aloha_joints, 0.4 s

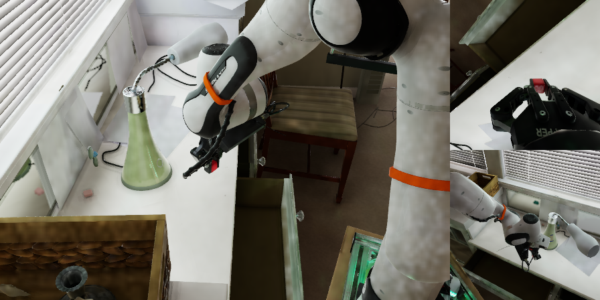R joints -9 14 -16 -135 6 154 -10, 483 -233 63, 8 -4 -100, 34 94 -1, 26. Camera 117 539 785, 31 -72 -62, -92 -39 0
[-0.151, 0.238, -0.287, -2.361, 0.110, 2.694, -0.176, 0.30]

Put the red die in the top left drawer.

[-0.128, 0.073, -0.347, -2.574, -0.096, 2.710, -0.146, 0.00]
